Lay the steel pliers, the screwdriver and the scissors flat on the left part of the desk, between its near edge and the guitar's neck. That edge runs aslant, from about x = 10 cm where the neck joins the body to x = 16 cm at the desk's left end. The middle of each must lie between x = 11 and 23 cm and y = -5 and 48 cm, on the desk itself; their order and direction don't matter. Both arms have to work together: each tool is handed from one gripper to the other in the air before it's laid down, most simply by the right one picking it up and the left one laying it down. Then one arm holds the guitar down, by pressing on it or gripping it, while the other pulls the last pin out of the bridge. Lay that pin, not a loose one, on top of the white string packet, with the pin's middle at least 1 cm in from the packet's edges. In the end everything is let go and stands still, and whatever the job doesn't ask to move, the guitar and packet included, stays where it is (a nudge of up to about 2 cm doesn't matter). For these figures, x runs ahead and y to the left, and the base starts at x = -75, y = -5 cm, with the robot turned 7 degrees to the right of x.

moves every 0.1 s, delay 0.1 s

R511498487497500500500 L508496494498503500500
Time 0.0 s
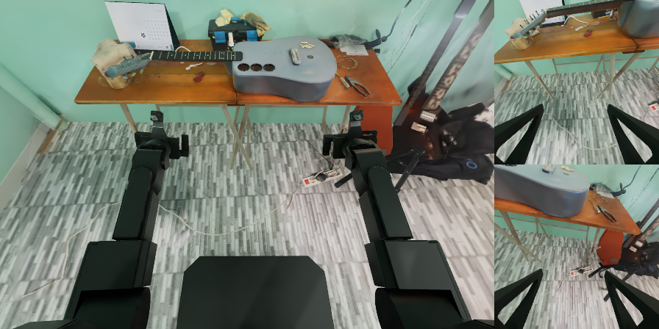C560 R575628352508552585599484500099e582605233 L434628351490552585599514503099e431605233

R520495474494499501500 L514491489496507500500
R538489458493499501491 L524483481496511500493
R547487449491500500491 L526480475495513502494
R549485447491500499488 L529475473494514502491
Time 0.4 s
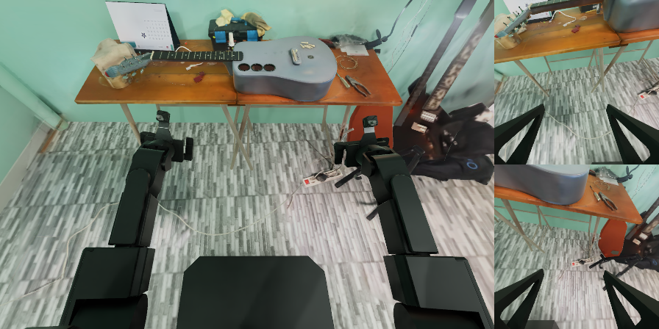C560 R583628340505562578599487504093e589603225 L442626346500559581599514490095e430605231

R545483448492499500493 L532473473494515501495
R545484448491498500490 L532472474495515501492
R546485448491498500494 L531474472495515501495
R547485448491499499491 L532475472495515501492
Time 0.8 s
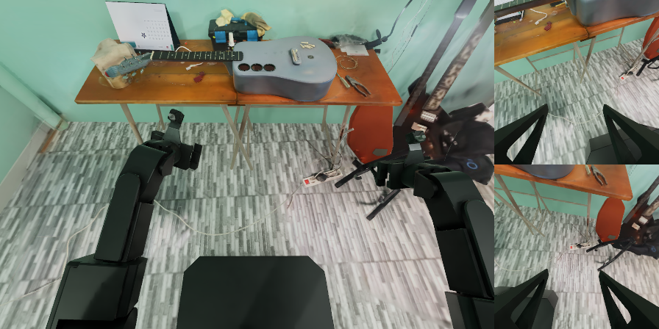C560 R600624319500573568599491509079e603594208 L456617334516568571594511468084e426604227

R545486448490499500494 L532475472494515501494
R544487447489499500490 L533475472494515500492
R546487448489499499493 L532474474495515501495
R546488448489499499490 L531475476496514501492
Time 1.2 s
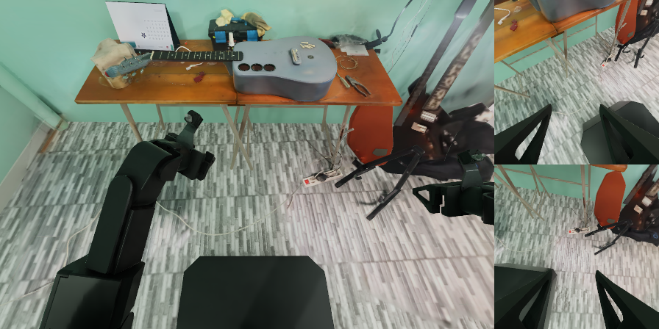C560 R617619298497583556599496512067e615580193 L470610321530577557585506448073e425604228

R547490447489499499494 L530473480497514501495
R544493451489500500492 L526475484497512500495e487493524
R541495455489501500495 L523478487498510500500e483490526
R532495466492501500494 L514485489499509502500
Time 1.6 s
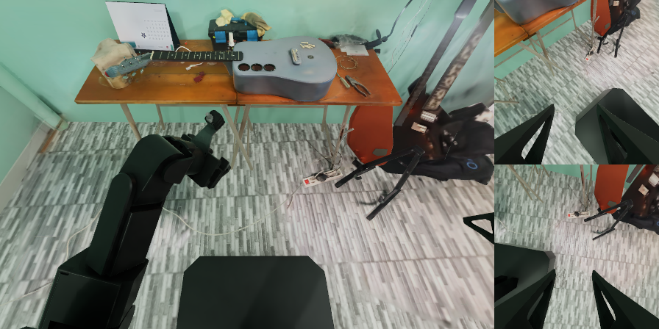C560 R633614279494590543599499516057e622564182 L482603312539581544575500433065e424603233

R527495472494501500500 L513487491499507501500
R515498484496501501500 L508491495499504500500e490493514
R509500493 L504492501e489493512
R502500499 L497496503502501502500
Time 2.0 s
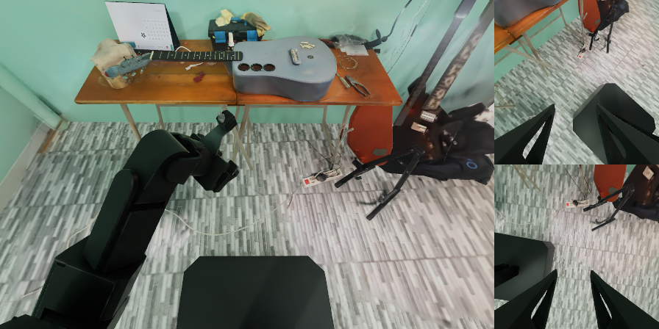C560 R641613270494593537599500516052e625556178 L487600308542582538569498428064e421601238

L497497503
L498497503
L498497504
L498497503
L498498502
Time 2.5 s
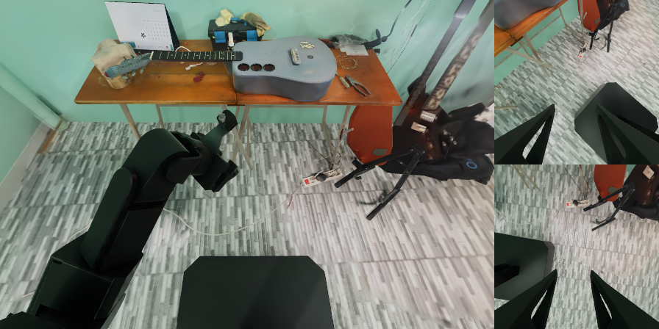C560 R641613270494593536599500516052e625556178 L487599308542582538569499427064e420600239

hold
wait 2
B505499501
B510498503
B514498504
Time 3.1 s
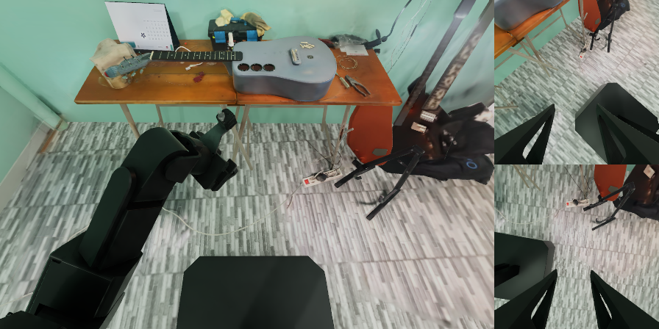C560 R641613270494593536599500516052e625555179 L486599309542582539569499427064e419600240

B518497505
B519496506
B520496506
B520496506
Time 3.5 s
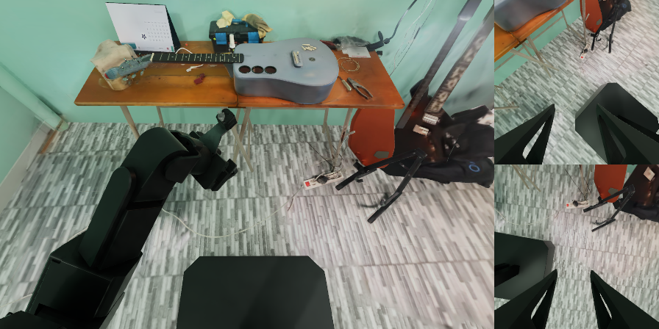C560 R640617270494593536599500516052e624559178 L485602307541582539569499428064e418603238

B520496506
B520496506
B520496506
B520496506
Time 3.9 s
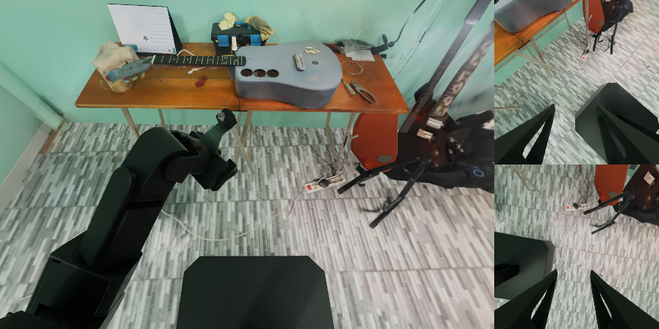C560 R639613267494593536599500516052e623556176 L485599306542582539569499427064e418600238

B520496506
B520496506
B520496506
B520496506
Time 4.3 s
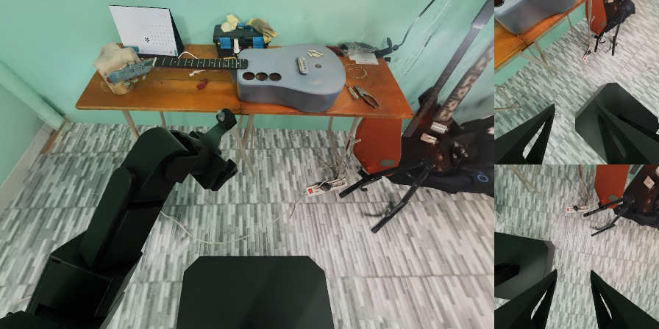C559 R646616270494593536599500516052e630559179 L491602309542582539569499427064e424603241

B520496506
B520496506
B520496506
B520496506
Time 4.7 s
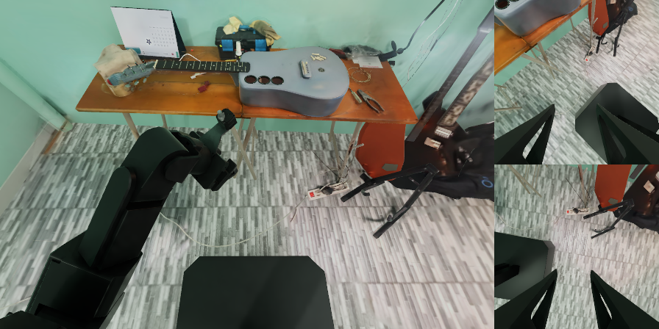C560 R644619269494593536599500515052e628562178 L489605309542582539568499427064e422606241

B520496506
B520496506
B520496506
B520496506
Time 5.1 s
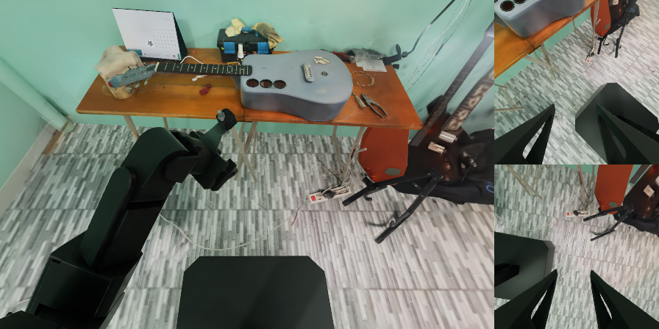C560 R641613270494593536599500515052e624555179 L486599310542582539568499427064e419600241

B520496506
B520496506
B520496506
B520496506
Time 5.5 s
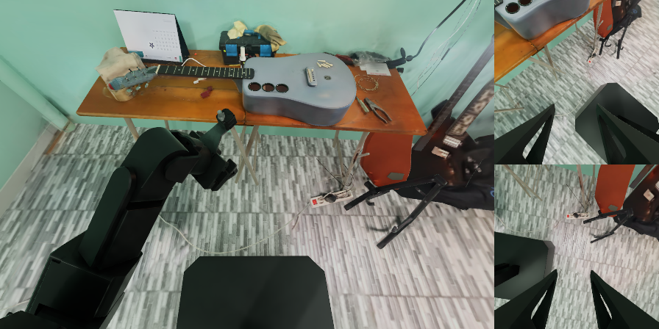C560 R647616271494593536599500516052e631558180 L492602310542582539569499427064e425603241

B520496506
B520496506
B520496506
B520496506
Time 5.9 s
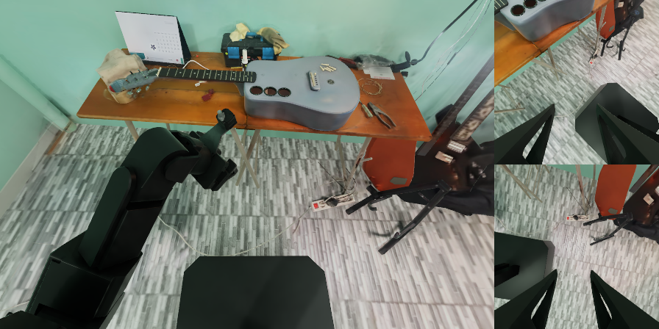C559 R643614273493593536599500517052e628556181 L488599310541582539570499428064e422600240

B520496506
B520496506
B520496506
B520496506
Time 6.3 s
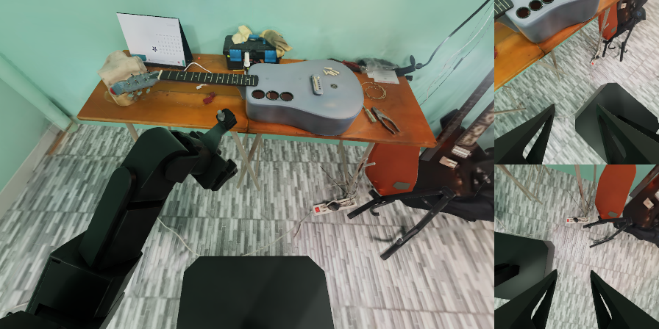C561 R639613273494593536599500515052e623555182 L484598312542582539569499427064e417599244

B520496506
B520496506
B520496506
B520496506
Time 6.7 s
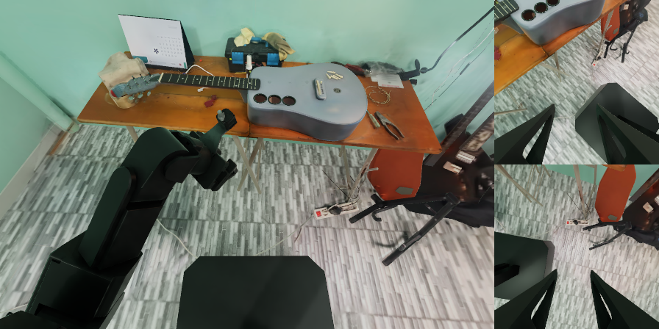C560 R647612271494593536599500516052e631555180 L492598309541582539569499428064e425599240

B520496506
B520496506
B520496506
B520496506
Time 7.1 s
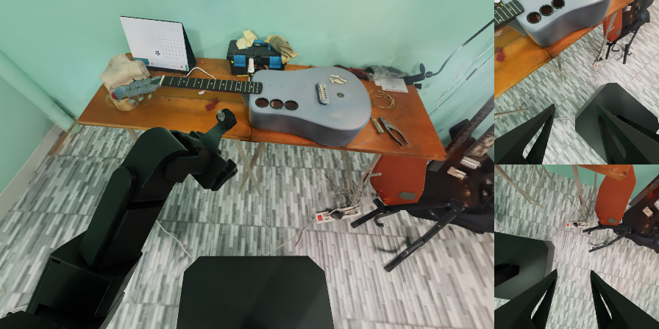C560 R642613266494593536599500515052e626555174 L488599305542582539568499427064e420600237

B520496506
B520496506
B520496506
B520496506
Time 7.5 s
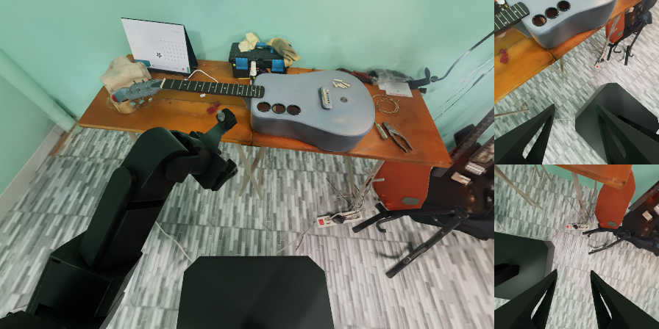C560 R641614268494593536599500516052e625556177 L486600307542582539569499427064e419601239

B520496506
B520496506
B520496506
B520496506
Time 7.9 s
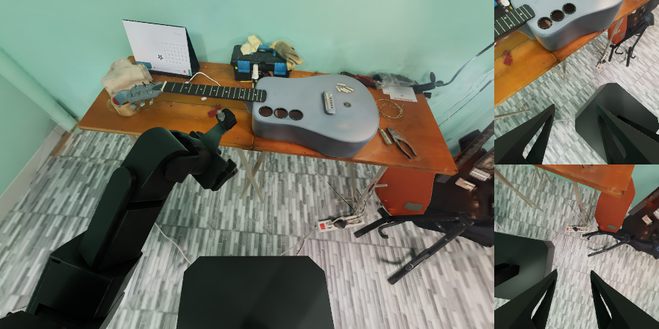C560 R642613271494593536599500515052e626555179 L488599310542582539569499427064e421600241

B520496506
B520496506
B520496506
B520496506
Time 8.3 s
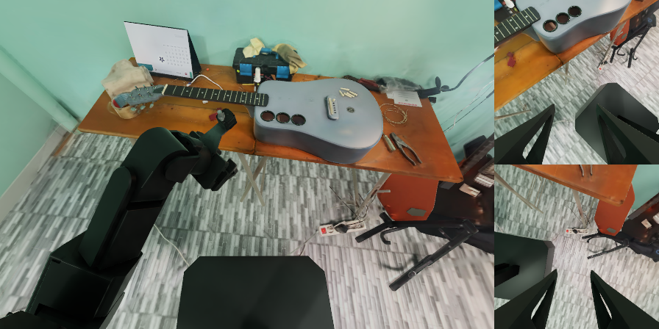C560 R642614270494593536599500516052e626556179 L487600309542582539569499427064e420601240

B520496506
B520496506
B520496506
B520496506
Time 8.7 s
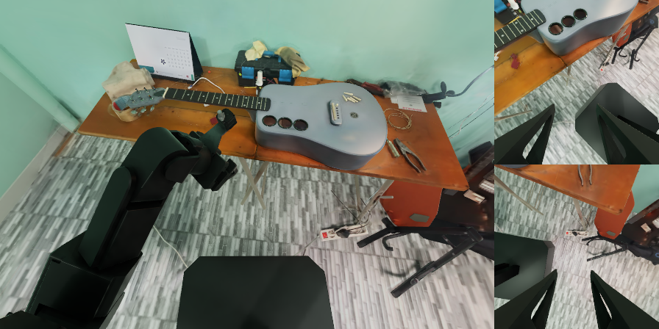C560 R641613270494593536599500515052e625555179 L487598310542582539568499427064e420599242

B520496506
B520496506
B519496506
B519496506
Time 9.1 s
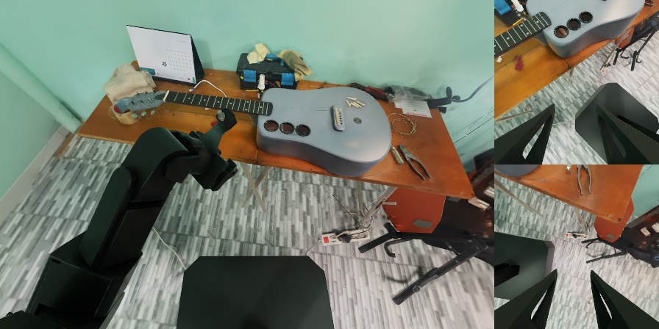C560 R643616275494593536599500516052e627558183 L488602313542582539569499428064e421603244

B519496507
B520496506
B520496506
B520496506
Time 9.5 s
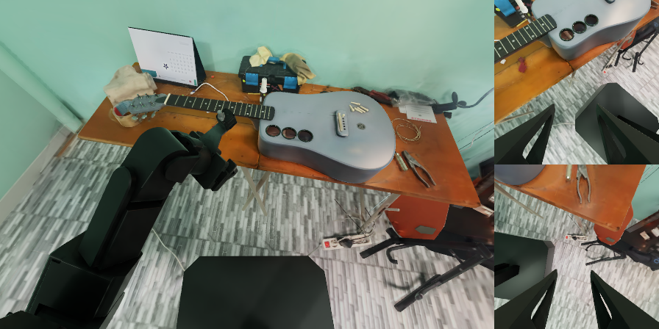C560 R643613273493593536598500517052e629555181 L488599309541582539570499429064e422600239

B520497506
B520497506
B520497506
B520497506
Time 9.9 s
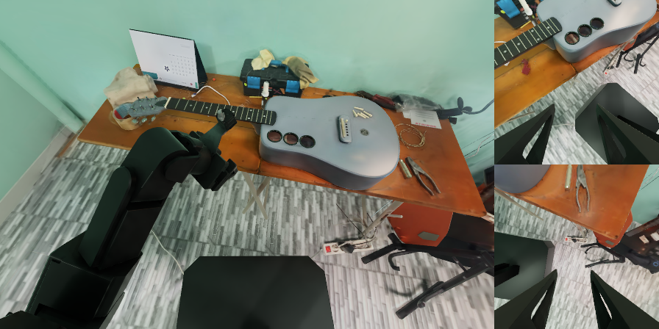C561 R642613269494593536599500516052e627555178 L488598307541582539569499428064e421599238

B520497506
B520497506
B520497506
B520497506
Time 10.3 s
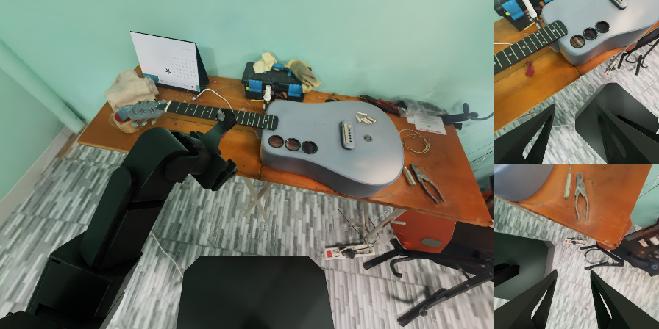C560 R641615269494593536599500516052e626557177 L487600307541582539569499428064e420601238

B520498506
B520498506
B520498506
B521498506
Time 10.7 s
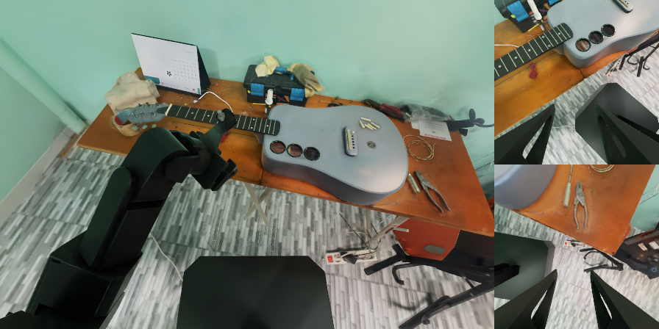C560 R639612273494593536599500515052e623554181 L485598312542582539568499427064e417599244

B521497506
B521497506
B520497506
B520497507
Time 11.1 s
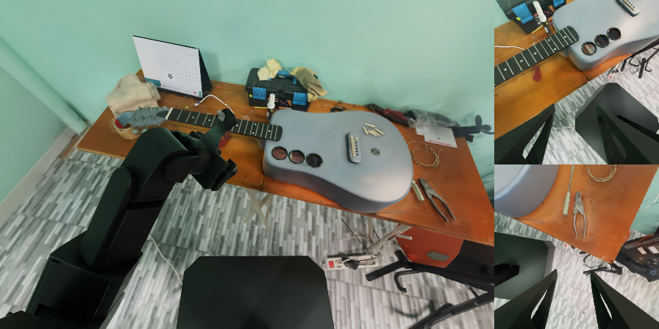C560 R640615266494593536599500515052e624557174 L486600306542582539568499427064e418601237

B520498506
B520498506
B520498506
B520497506
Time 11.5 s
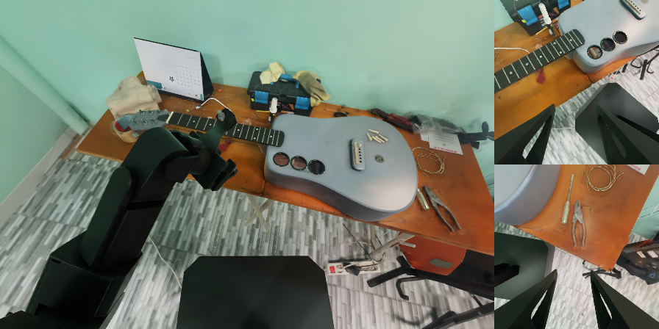C561 R645614271494593536599500516052e629557180 L490600310541582539569499428064e423601241

B520497506
B520497506
B520497506
B520498506
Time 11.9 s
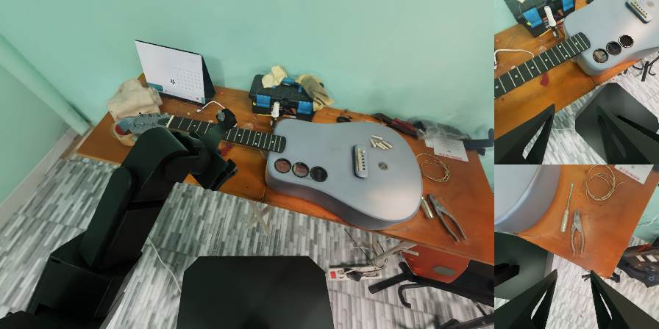C561 R640616270494593536599500515052e624559179 L485602309542582539569499427064e418603240

B520498506
B520498506
B521497506
B521497506
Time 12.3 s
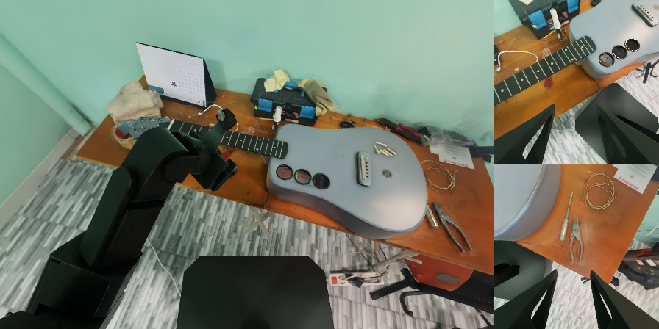C561 R642616266494593536599500515052e626558175 L488602307542582538568499427064e420603238

B521497506
B521497506
B520498506
B520498506
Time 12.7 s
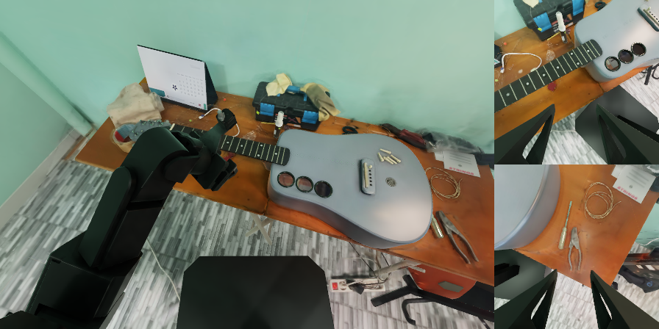C560 R644612266494593536599500515052e627554174 L490598306542582538568499427064e422599238

B520498506
B520497506
B520497506
B520497506
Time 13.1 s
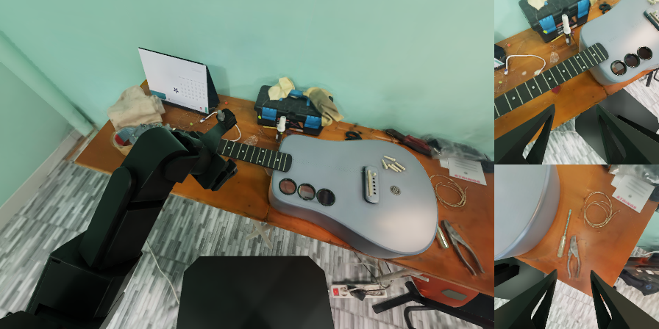C561 R642614267494593536599500514052e625556175 L488599308542582538568499427064e420601240

B515498504
B510499503
B506500502
hold
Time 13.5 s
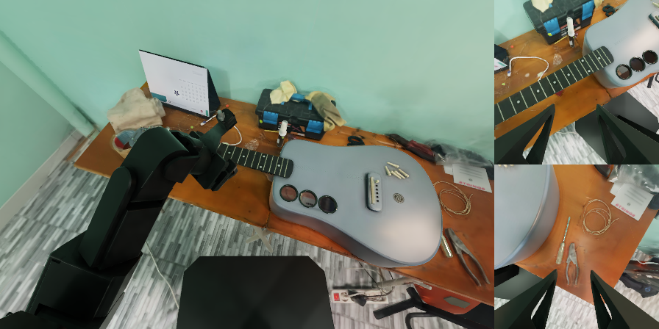C560 R642613268494593536599500515052e626555177 L487599308542582539569499427064e420600239

hold
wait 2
R501517497
R501535494499500499500
R501547490497501500500
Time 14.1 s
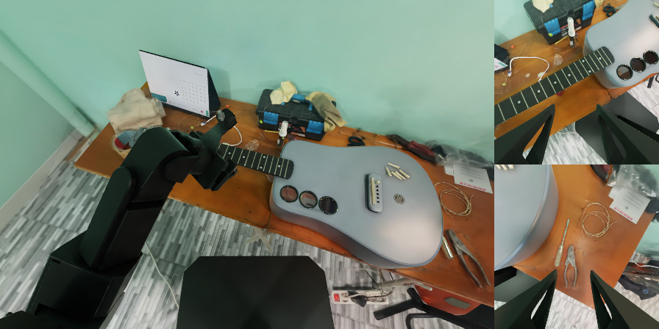C560 R646616269496593538599498515052e628557178 L491599310542582538568499427064e423600242

R497548490497501502500
R499538492497501501504
R499530495
R498518498
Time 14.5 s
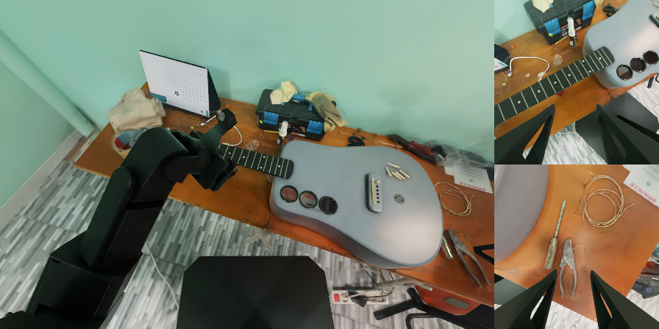C560 R647631266497594535599498515054e626561180 L491599310542582538568499427064e423600242

R497510499
R498504500
R497503501
R498503501
R498503501
R498503500
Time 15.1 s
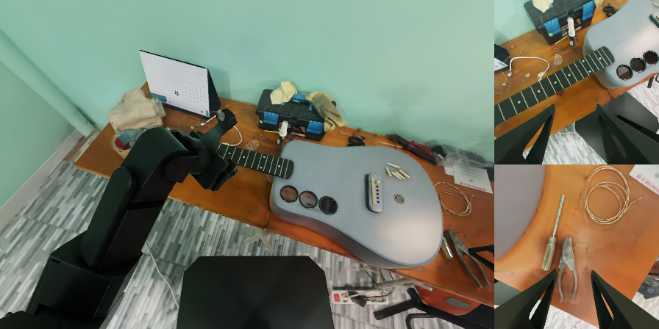C560 R647633266496594535599499514055e626563180 L491599310542582538568499427064e423600242

R498503499
R499502499
hold
hold
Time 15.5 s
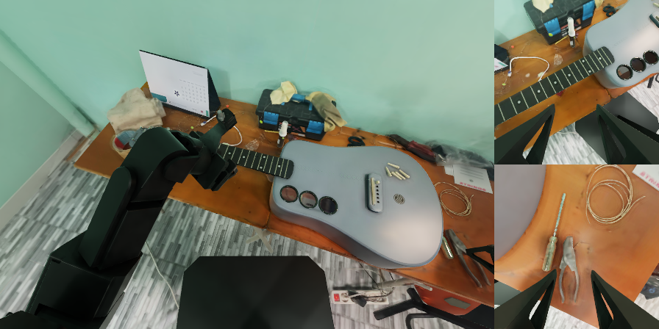C560 R646634265496594534599499514055e625564180 L491599310542582538568499427064e423600242

hold
R495507504
R490514506
R488517506500500502496
R492515502
R499512500
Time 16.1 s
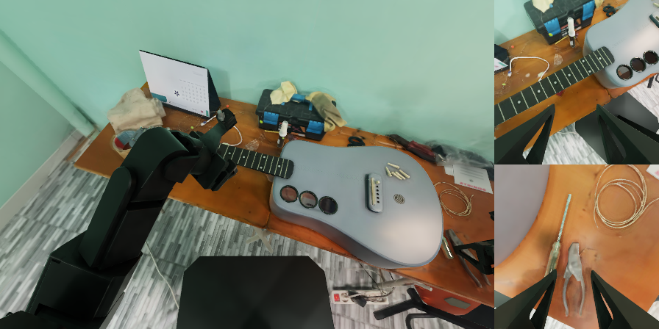C560 R643639268495594535599500515053e624567182 L491599310542582538568499427064e423600242

R500509500
R500508499
R500506499
R499503499
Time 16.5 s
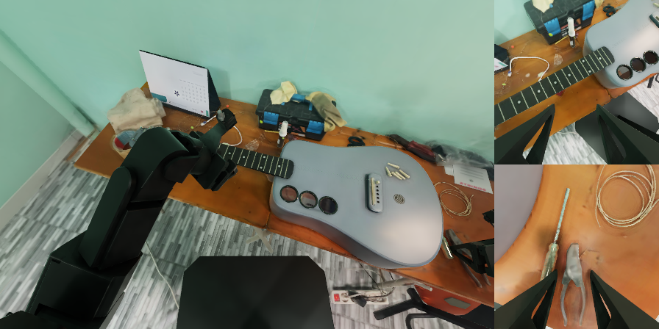C560 R643642268495594534599500515052e624568183 L491599310542582538568499427064e423600242

R499502499
R499501499499500500460
R499501499499500500460
R499500500500500500462
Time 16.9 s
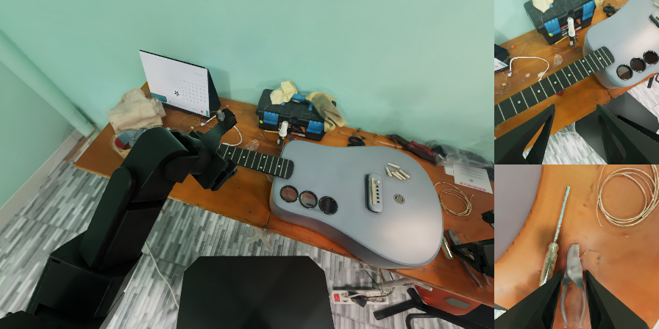C560 R643642268495594534599500515035e624568184 L491599310542582538568499427064e423600242

R500500500500500500468
R499501500500500500468
R500501500500500500468
R500501500
R500501499
R499501500
R500501500
R500482500 L505500500499500495500
R500463500 L510499499497500491500
